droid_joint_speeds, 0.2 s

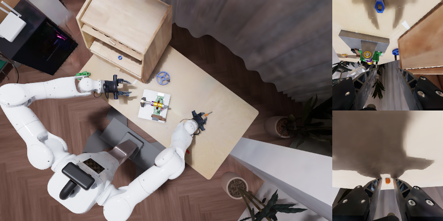R joints 4 -74 -82 -66 2 19 14, 608 -352 13, 64 -33 -70, 46 89 0, 27. L joints -19 -21 53 -108 102 4 10, 460 154 164, 54 -65 -53, 77 63 0, 46. Camera 429 -148 1280, 4 3 -100, 58 -81 0

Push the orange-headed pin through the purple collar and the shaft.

[0.00, -0.01, 0.00, 0.01, 0.00, -0.01, 0.00, 1.00, 0.00, 0.00, 0.00, 0.00, 0.00, 0.00, 0.00, 0.45]
